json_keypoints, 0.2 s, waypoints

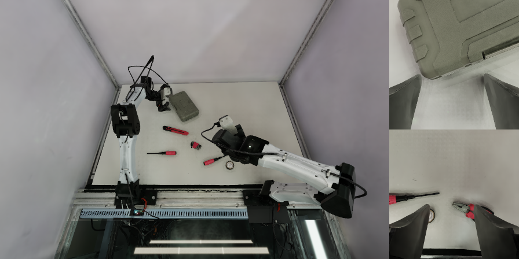R 215 -152 169, 75 -5 -67, 28 -89 37, 62. L 565 190 29, 25 -75 -61, -96 -14 -23, 88. Camera -120 2 851, 51 2 -86, 0 -100 -3
{"right": {"points": [125.4, -146.5, 248.6, 203.5, -115.8, 153.5, 226.1, -188.6, 184.0]}, "left": {"points": [534.1, 280.0, 102.7, 512.8, 182.3, 17.2, 616.4, 197.5, 41.7]}}

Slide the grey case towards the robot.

{"right": {"points": [125.3, -146.6, 248.5, 203.6, -115.9, 153.6, 226.1, -188.4, 184.0]}, "left": {"points": [527.8, 239.6, 112.5, 504.6, 142.4, 27.0, 608.2, 153.6, 54.0]}}
